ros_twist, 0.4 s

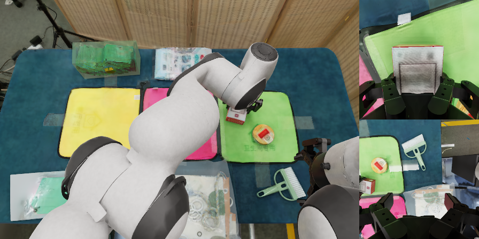R 336 -246 310, 3 1 -100, -100 0 -3, 85. L 624 -176 26, -3 -4 -100, -20 -98 4, 58. Camera 252 13 824, 36 3 -93, 9 -100 0

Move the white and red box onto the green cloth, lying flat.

right_twist: {linear: {x: 0.000, y: 0.000, z: 0.000}, angular: {x: 0.00, y: 0.00, z: 0.00}}
right_gripper: {position: 0.085}
left_twist: {linear: {x: 0.001, y: 0.000, z: -0.005}, angular: {x: 0.00, y: 0.00, z: 0.01}}
left_gripper: {position: 0.085}
